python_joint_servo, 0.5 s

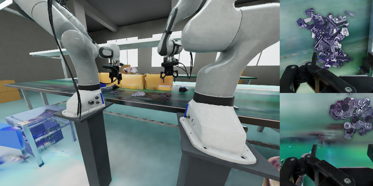R joints 3 3 19 -143 -11 142 31, 433 -148 109, 0 -10 -100, 0 100 -10, 88. L joints -57 -45 76 -164 69 126 -28, 329 358 91, 2 10 -100, 20 97 10, 86. Camera -377 -154 225, 91 32 -27, 34 -94 0
right.servo_j([0.049, 0.045, 0.329, -2.492, -0.183, 2.487, 0.548])
right.gripper.move(0.088)
left.servo_j([-0.994, -0.793, 1.325, -2.863, 1.200, 2.204, -0.486])
left.gripper.move(0.086)

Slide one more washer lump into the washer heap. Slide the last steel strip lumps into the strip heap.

right.servo_j([0.010, -0.274, 0.231, -2.553, 0.058, 2.274, 0.212])
left.servo_j([-0.891, -0.942, 1.108, -2.639, 0.884, 1.910, -0.373])
left.gripper.move(0.087)
